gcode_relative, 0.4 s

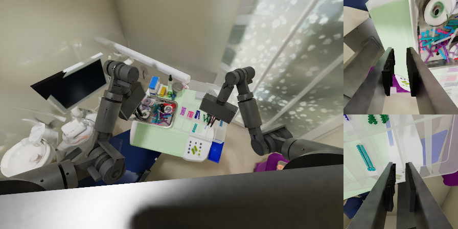R 438 -245 88, -16 13 -98, -61 -79 0, 11. L 479 132 159, -9 -15 -98, 86 -50 0, 13. Base. Head -5 58. Camera 64 -6 816, 53 -4 -85, -8 -100 -1

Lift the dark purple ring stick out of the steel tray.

T1 G91 G1 X0.0 Y0.0 Z0.0 A0.0 B0.0 C0.0 S11.2
T2 G91 G1 X0.0 Y0.0 Z0.0 A0.0 B0.0 C0.0 S12.5
M100 (base) 3.1 -0.3 -2.2
